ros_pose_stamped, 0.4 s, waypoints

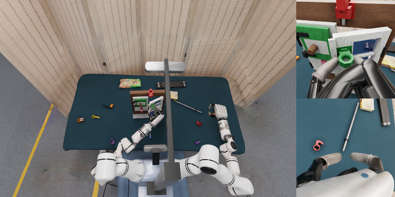R 401 -412 179, 44 29 -85, 90 -17 41, 18, tips 14 96 115, 4 117 149, -8 78 94, -25 82 77, -43 76 77. L 397 -3 247, 92 22 -34, 23 -97 -1, 25, tips 18 95 116, 44 118 141, 34 75 79, 51 74 70, 61 80 51. Camera -129 49 1255, 51 -2 -86, -2 -100 0
right_pose: {position: {x: 0.4010, y: -0.4122, z: 0.1787}, orientation: {x: 0.713, y: 0.644, z: 0.274, w: 0.041}}
right_gripper: {position: 0.0179}
right_thumb: {thumb_x: 0.0143, thumb_y: 0.0962, thumb_z: 0.1149}
right_index: {index_x: 0.0045, index_y: 0.1170, index_z: 0.1491}
right_middle: {middle_x: -0.0080, middle_y: 0.0776, middle_z: 0.0940}
right_ring: {ring_x: -0.0247, ring_y: 0.0816, ring_z: 0.0774}
right_little: {little_x: -0.0432, little_y: 0.0756, little_z: 0.0773}
left_pose: {position: {x: 0.3968, y: -0.0031, z: 0.2474}, orientation: {x: -0.812, y: -0.090, z: -0.572, w: 0.071}}
left_gripper: {position: 0.0254}
left_thumb: {thumb_x: 0.0184, thumb_y: 0.0953, thumb_z: 0.1159}
left_index: {index_x: 0.0443, index_y: 0.1179, index_z: 0.1414}
left_middle: {middle_x: 0.0342, middle_y: 0.0754, middle_z: 0.0786}
left_ring: {ring_x: 0.0509, ring_y: 0.0743, ring_z: 0.0698}
left_little: {little_x: 0.0609, little_y: 0.0804, little_z: 0.0511}

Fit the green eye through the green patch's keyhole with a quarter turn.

right_pose: {position: {x: 0.4009, y: -0.4124, z: 0.1787}, orientation: {x: 0.713, y: 0.644, z: 0.274, w: 0.041}}
right_gripper: {position: 0.0233}
right_thumb: {thumb_x: 0.0143, thumb_y: 0.0964, thumb_z: 0.1140}
right_index: {index_x: 0.0045, index_y: 0.1169, index_z: 0.1490}
right_little: {little_x: -0.0432, little_y: 0.0756, little_z: 0.0771}
left_pose: {position: {x: 0.3890, y: -0.0120, z: 0.2457}, orientation: {x: -0.843, y: -0.099, z: -0.524, w: 0.068}}
left_gripper: {position: 0.0253}
left_thumb: {thumb_x: 0.0186, thumb_y: 0.0950, thumb_z: 0.1165}
left_index: {index_x: 0.0443, index_y: 0.1175, index_z: 0.1413}
